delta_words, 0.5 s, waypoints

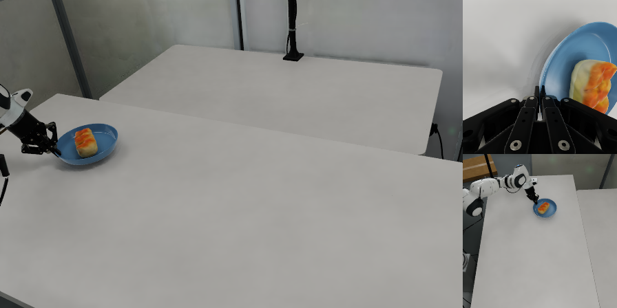R -609 724 1111, 39 90 19, 83 -43 36, 4. Camera 761, -5 57 82, 100 10 0

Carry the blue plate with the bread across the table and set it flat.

R right 152 up 10 near 124 tipnear 1 close 4
